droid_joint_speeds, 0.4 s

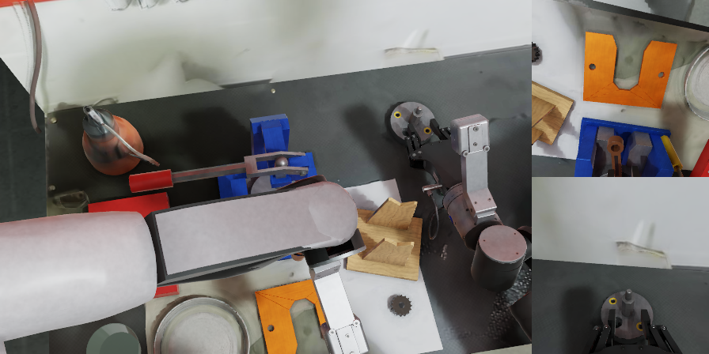R joints -1 46 -19 -101 48 15 -18, 547 -294 49, 92 7 -37, 8 -100 0, 30. L joints -110 6 116 -95 -9 7 -66, 388 -46 106, 23 4 -97, -21 98 -1, 21. Camera 170 21 918, 36 -6 -93, -15 -99 0

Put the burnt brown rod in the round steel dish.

[0.00, 0.00, 0.00, 0.00, 0.00, 0.00, 0.00, 0.57, -0.02, -0.06, 0.05, 0.10, -0.06, -0.02, 0.02, 0.72]
